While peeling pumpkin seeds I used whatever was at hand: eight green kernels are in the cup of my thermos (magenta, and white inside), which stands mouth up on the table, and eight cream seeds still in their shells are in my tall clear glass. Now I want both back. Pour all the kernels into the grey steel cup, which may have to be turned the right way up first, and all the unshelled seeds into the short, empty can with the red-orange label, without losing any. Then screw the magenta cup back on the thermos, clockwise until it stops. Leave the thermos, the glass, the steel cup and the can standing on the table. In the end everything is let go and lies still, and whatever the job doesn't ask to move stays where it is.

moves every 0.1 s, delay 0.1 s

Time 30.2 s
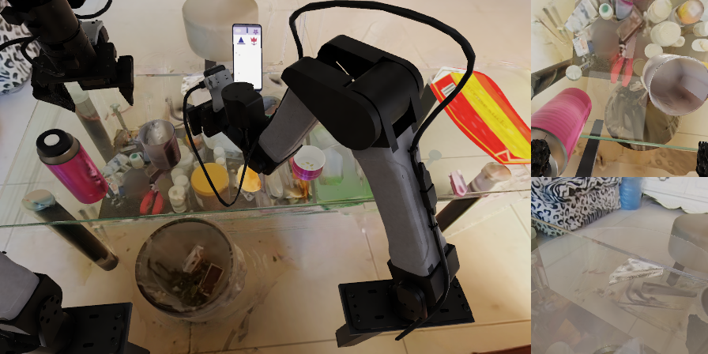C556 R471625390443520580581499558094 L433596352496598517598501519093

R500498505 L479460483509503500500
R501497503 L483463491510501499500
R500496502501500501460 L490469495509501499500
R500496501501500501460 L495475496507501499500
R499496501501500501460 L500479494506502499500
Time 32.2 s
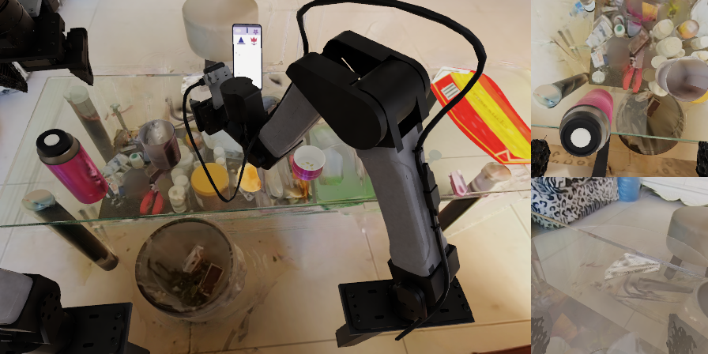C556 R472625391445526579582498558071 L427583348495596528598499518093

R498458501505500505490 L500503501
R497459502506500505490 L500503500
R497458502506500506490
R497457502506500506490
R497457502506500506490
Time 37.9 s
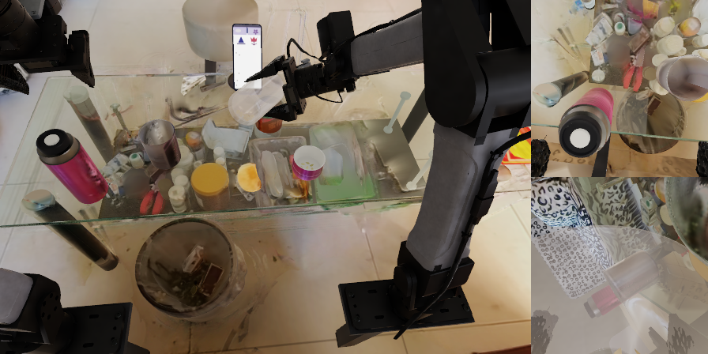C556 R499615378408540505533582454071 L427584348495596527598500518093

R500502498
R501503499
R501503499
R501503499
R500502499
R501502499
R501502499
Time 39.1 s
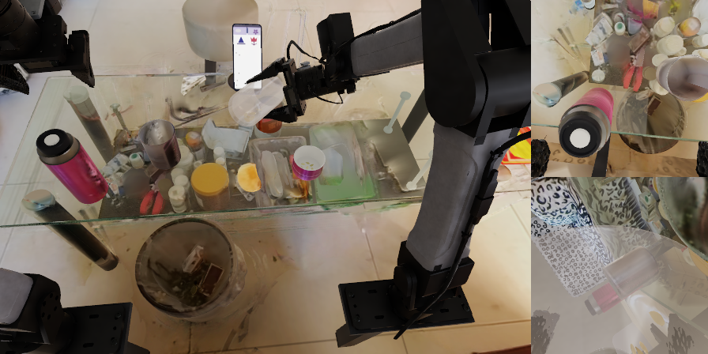C556 R499615377408540504533582453071 L427584348495596527598500518093

hold
hold
hold
hold
R500501498496499501490
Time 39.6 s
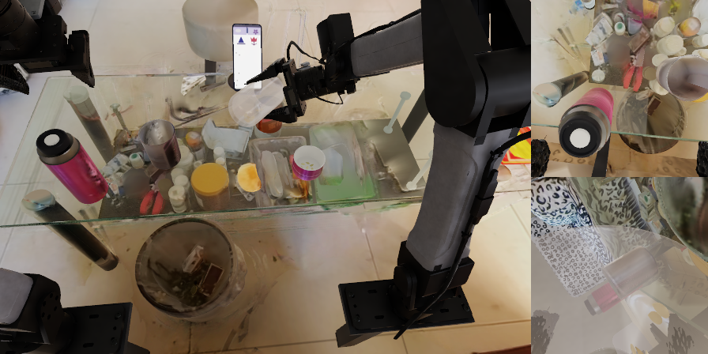C556 R499615377408540504533582453071 L427584348495596527598500518093

R500501496490499503490
R501500497486498506490
R503497501483499508490
R503491506483499509490
R503488509484499509490
R502489508485499508490
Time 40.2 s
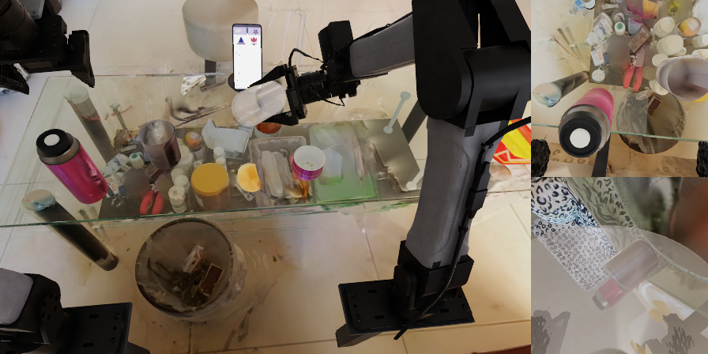C556 R500618378406534498529574439071 L427584348495596527598500518093

R503490507486499508490
R502490505488499507490
R502490505490499506490
R501489503492499505490
R500489503493499505490
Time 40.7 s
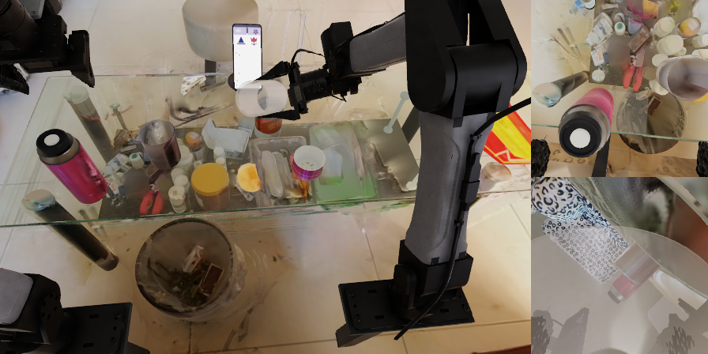C556 R501618380404529495524568431071 L427584348495596527598500518093

R500490502493499505490
R500490503493499505490
R501490503493499505490
R501490503493499505490
R501490503493499505490
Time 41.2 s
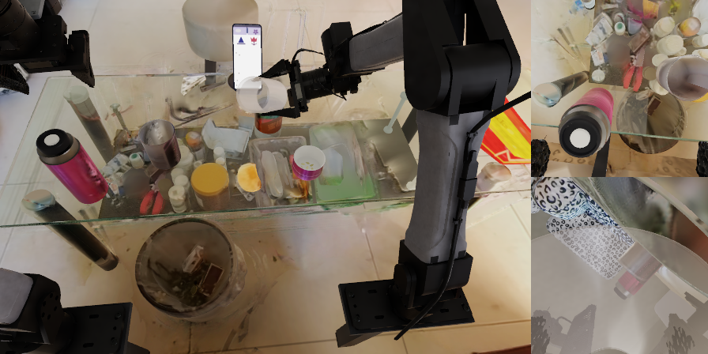C556 R501618381404526493523565428071 L427584348495596527598500518093

R501490503492499505490
R501490503492499505490
R501490502492499505490
R501490502492499505490
R501490502492499505490
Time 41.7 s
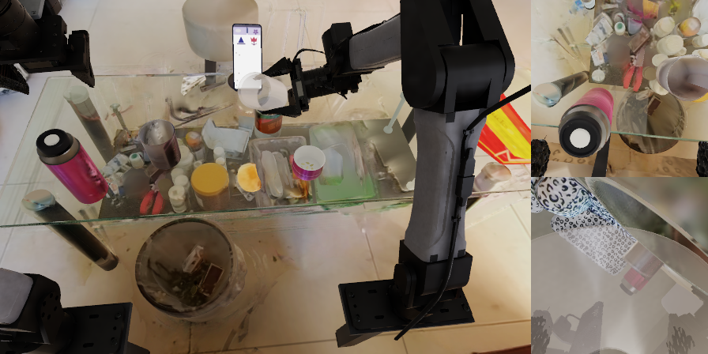C556 R502617382403523492521561424071 L427584348495596527598500518093

R501490503492499505490
R501489503492499505490
R501490502491499505490
R502490502491499505490
R502491502487500504490
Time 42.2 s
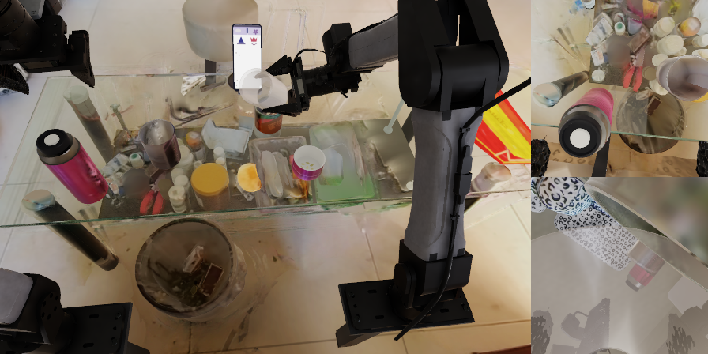C556 R502617383402520491519557420071 L427584348495596527598500518093

R502491502484501503490
R503489504479502503490
R503488505475502502490
R503487507475502503490
R504486506476502504490
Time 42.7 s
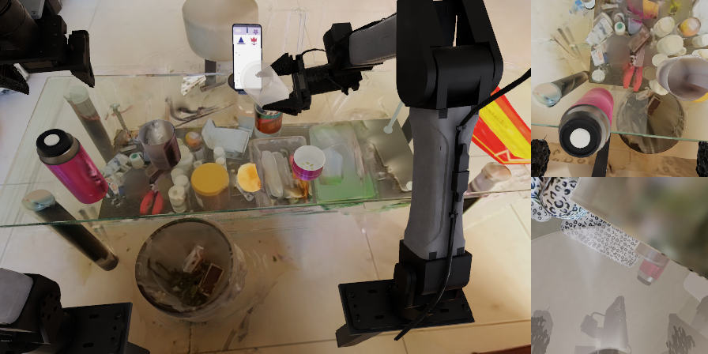C556 R503616386402519490517542411071 L427584348495596527598500518093

R504488503479502504490
R503488504486501504490
R502488506493501503490
R501488505496500503490
R501489504497500503490
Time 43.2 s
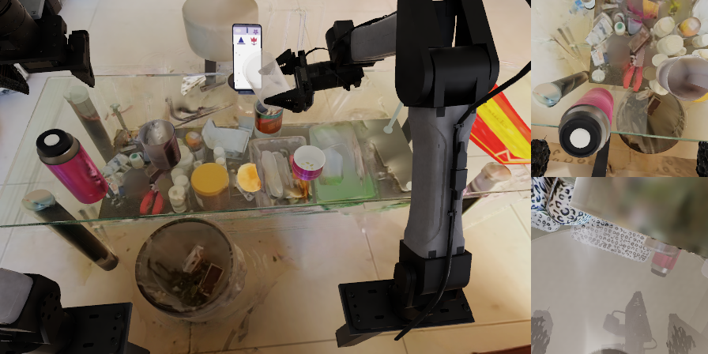C556 R504615387402517491514529405071 L427584348495596527598500518093

R501489503498500503490
R501490502498500503490
R501491502498499503490
R501491502499499503490
R501491502
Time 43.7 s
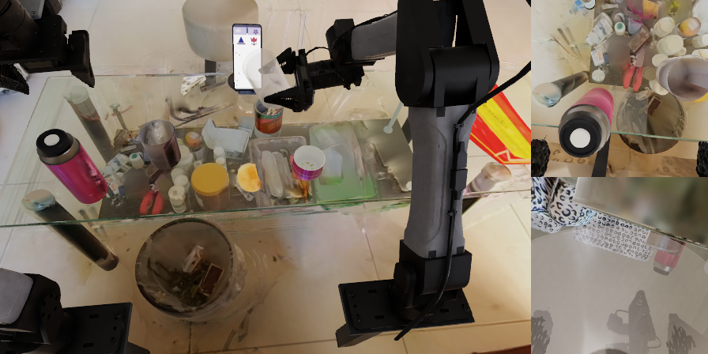C556 R504614388402516491514528405071 L427584348495596527598500518093

R501495498
R500498497
R499499498
hold
hold
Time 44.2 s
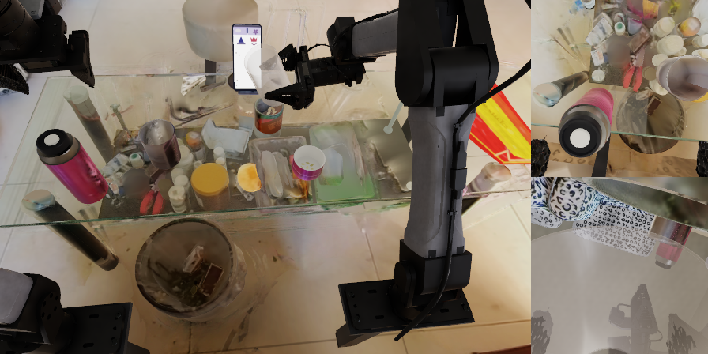C556 R504613388401514490513527405071 L427584348495596527598500518093

hold
R500496500501501498490
R500492500502501495490
R497489503510501493490
R495487507519502490490
R492490509526502487490
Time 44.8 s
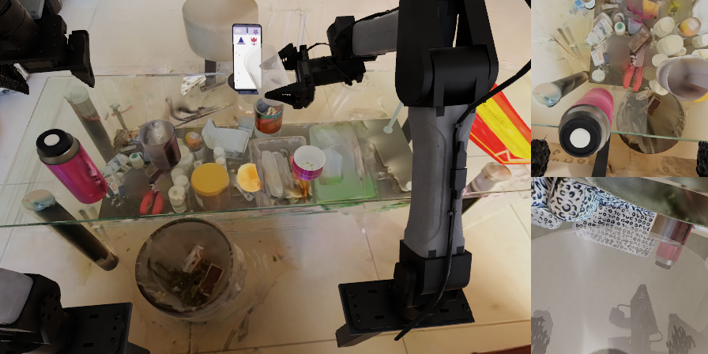C556 R504613388402516491514528405071 L427584348495596527598500518093

R491489511531502485490
R487488510535501484490
R484491508536500483490
R484493508536500483490
R486495509536501482490
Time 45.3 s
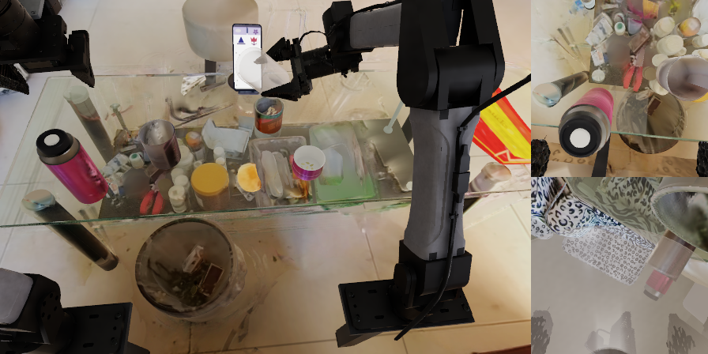C556 R501613390406533496521552417071 L427584348495596527598500518093

R488494511536502483490
R489492513537502483490
R489489515538502483490
R489488516539502483490
R489486516539503484490
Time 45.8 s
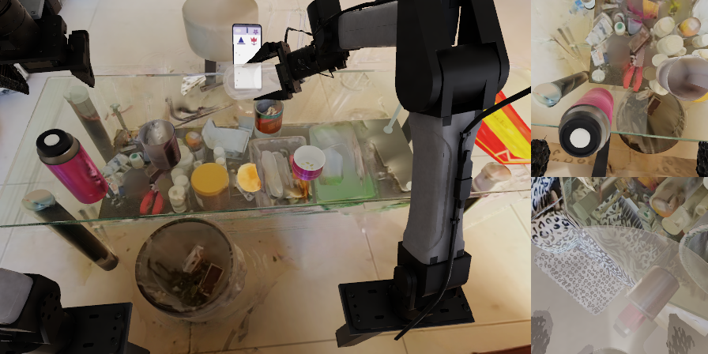C556 R496617391413549506534569436071 L427584348495596527598500518093

R490485518539503484490
R490482520540504485490
R491479522540504485490
R491477522541504485490
R491474523541504486490
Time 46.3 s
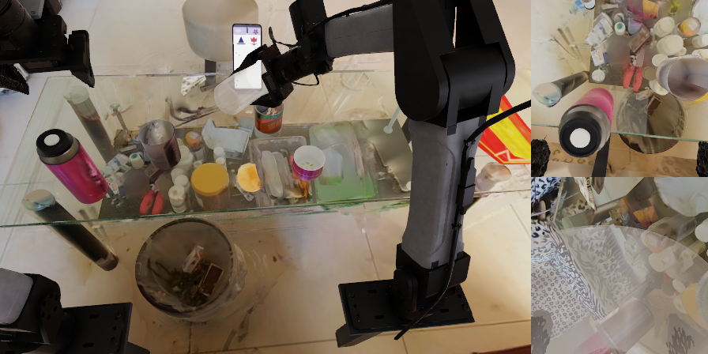C556 R491620391423560520551577462071 L427584348495596527598500518093

R491472524542505486490
R492471525542505487490
R492468525543506487490
R492465526543506488490
R493463527543506488490
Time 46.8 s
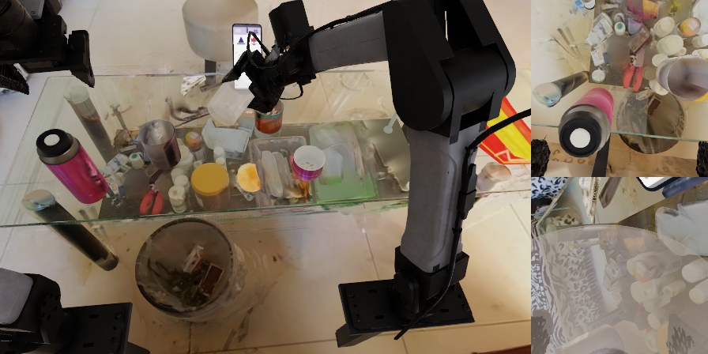C556 R488623390431565533564575485071 L427584348495596527598500518093

R493460527544506489490
R493459527544507489490
R493457526544508489490
R493454526545508490490
R494452526545508490490
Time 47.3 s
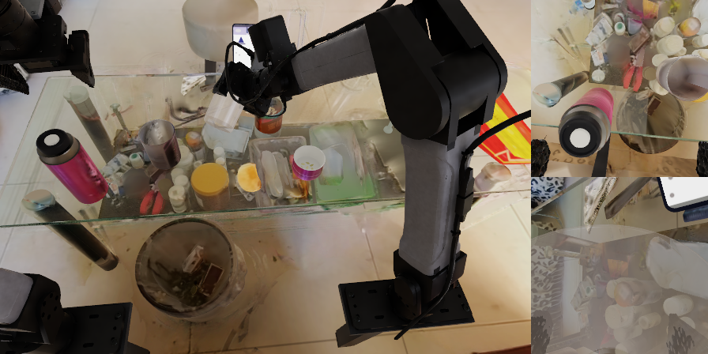C556 R483626390440564548577564510071 L427584348495596527598500518093

R495450526545509491490
R495448526545509492490
R495448524545509492490
R496449522544510492490
R497451520543511492490
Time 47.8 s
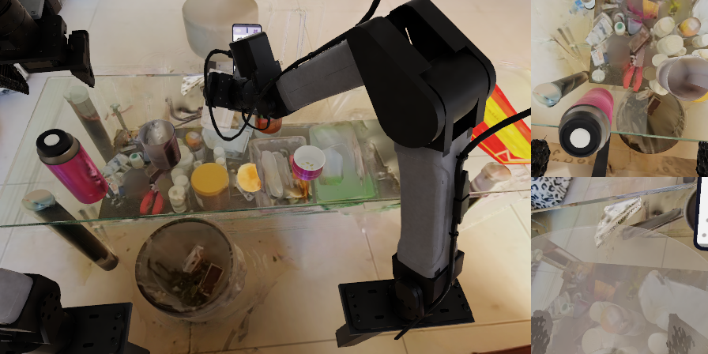C556 R479624391447555565584543533071 L427584348495596527598500518093

R497454518542511493490
R499458516541512493490
R500462513540512492490
R501462511539513493490
R501459509539512495490
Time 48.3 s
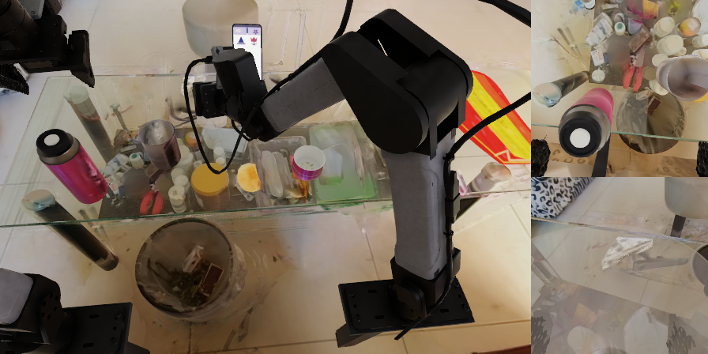C556 R473623391451539578587512548071 L427584348495596527598500518093

R503464508534512498490
R506468507528512501490
R508471506524512504490
R509472506519512507490
R510472506516512508490
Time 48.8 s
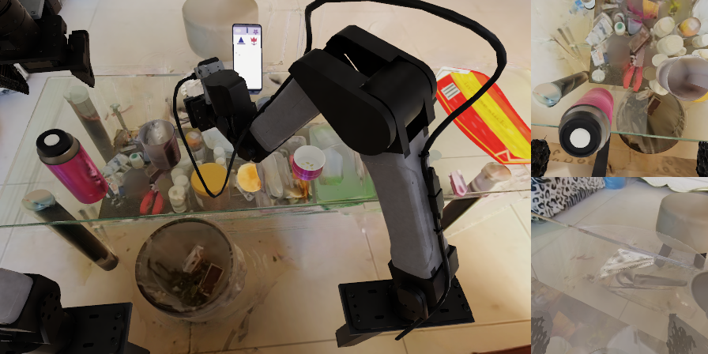C556 R470625391453530583586497550071 L427584348495596527598500518093

R510472505513511509490
R510473505512511509490
R510476504511510509490
R509478504510510509490
R509478504510510509490
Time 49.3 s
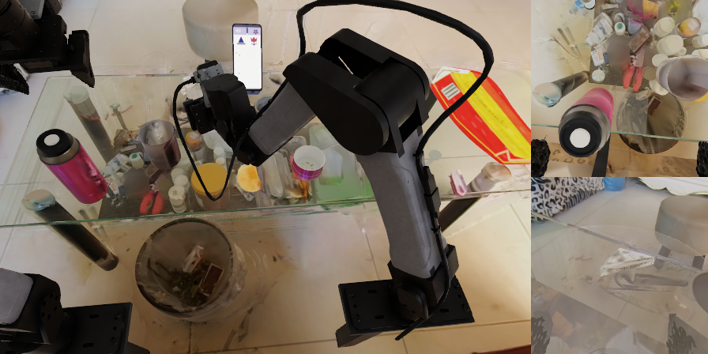C556 R470626391453530583586497550071 L427584348495596527598500518093

R510478504510510509490
R510478504510510508490
R510478504510510508490
R510478504510510508490
R510478504510510508490
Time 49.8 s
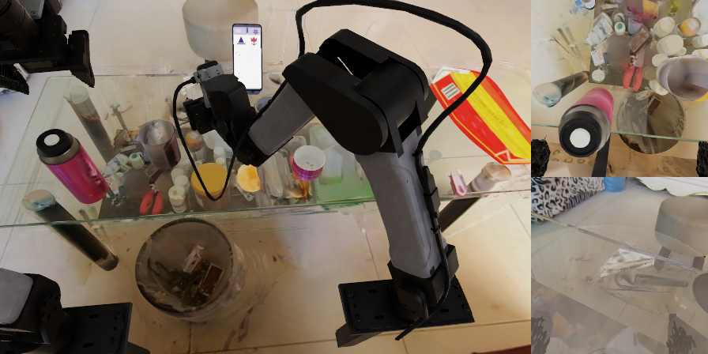C556 R470626391453529583586497550071 L427584348495596527598500518093

R509478504510510508490
R509478506509509508490
R508478507508508507490
R507478508507507507490
R504479507506505507490
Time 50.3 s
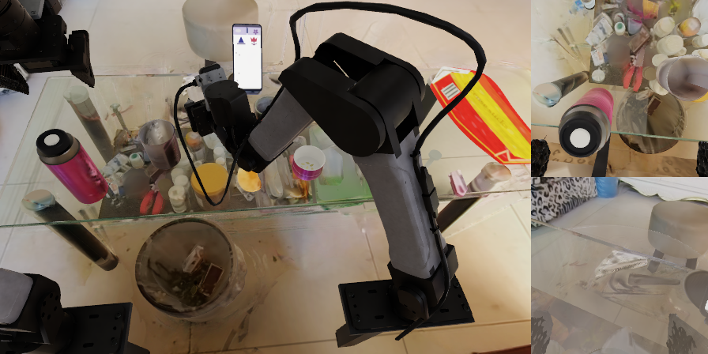C556 R472625391457525587589497545071 L427584348495596527598500518093

R502482505505503506490
R500487503504501504490
R499491502502500502490
R499495501
R499497500
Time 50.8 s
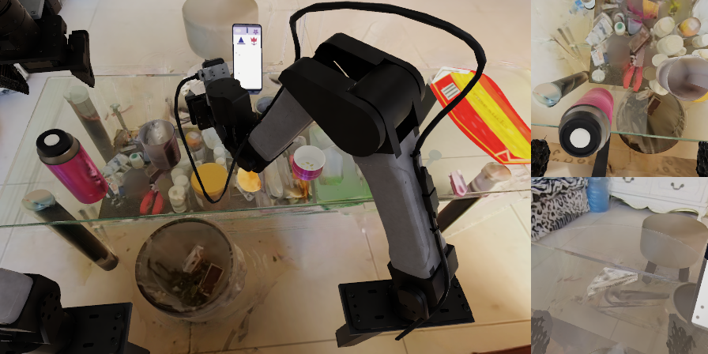C556 R473621392459519589591499542071 L427584348495596527598500518093

R499498500
R499498500
R499498500
R499498500
R499498500
R499498500
R499498500
R499498500
R499498500
R498500501501500501490
R498501501502500502490
R498507501
R498512501
R498518501501500501490
R499522500499500499490
R499517500
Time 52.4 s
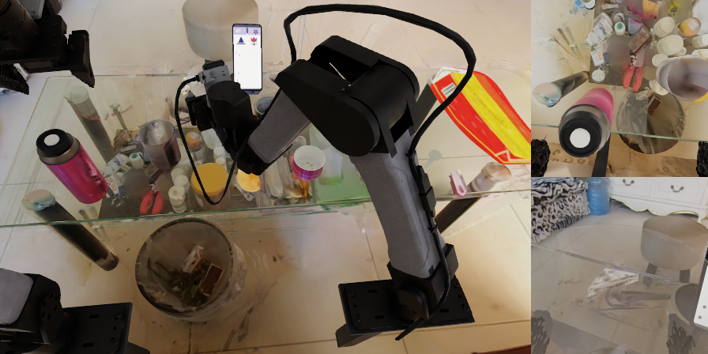C556 R473623392459518589591499542071 L427584348495596527598500518093

R499511500
R499509500
R499509500
R499509500500500500524
R499509500500500500524
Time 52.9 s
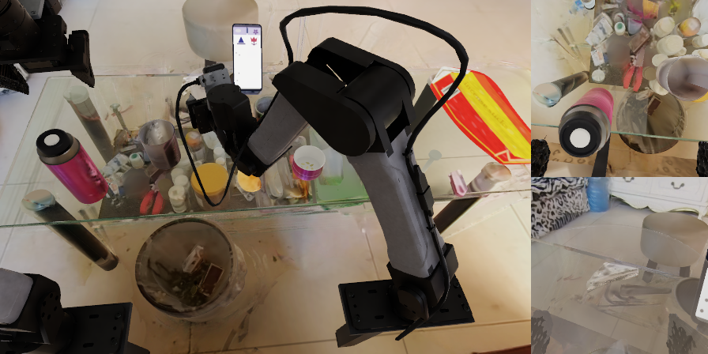C556 R473624392459518589591499542073 L427584348495596527598500518093

R499508500500500500521
R500514499498500498500
R501518498496500496500
R501515498496500496500
R505503494498501499500
